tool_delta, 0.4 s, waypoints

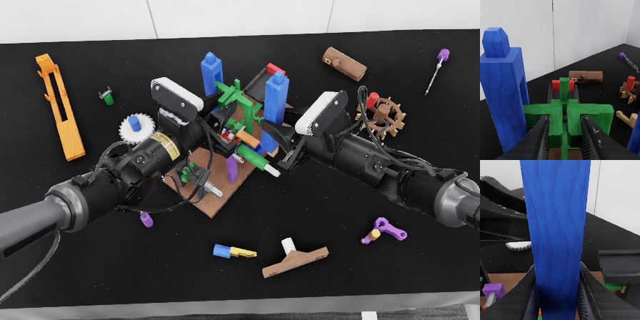R 43 538 356, -76 24 60, 62 1 78, 24. L -38 535 386, 59 26 76, 79 1 -62, 23. Camera 704, -2 88 47, 100 2 0

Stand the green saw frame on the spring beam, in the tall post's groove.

R496500515499499500476 L500500500500500500498
